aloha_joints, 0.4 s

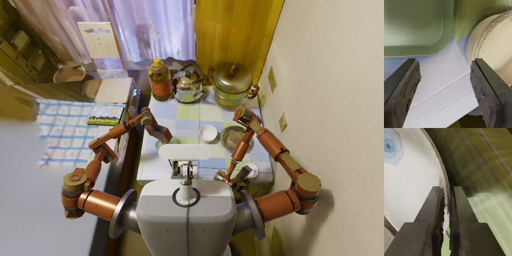R joints 14 93 -41 -112 61 97 -78, 265 -326 22, 45 -44 -78, -55 55 -63, 2. L joints 5 69 -42 -93 -71 100 -43, 443 170 122, -15 -24 -96, -49 -83 28, 30. Camera -181 -37 1265, 54 3 -84, 1 -100 -2
[0.089, 1.207, -0.726, -1.622, -1.235, 1.744, -0.753, 0.36, 0.246, 1.630, -0.710, -1.955, 1.069, 1.697, -1.363, 0.03]

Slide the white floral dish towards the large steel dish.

[0.060, 1.343, -0.554, -1.749, -1.081, 1.860, -1.033, 0.37, 0.245, 1.634, -0.708, -1.955, 1.067, 1.698, -1.358, 0.00]
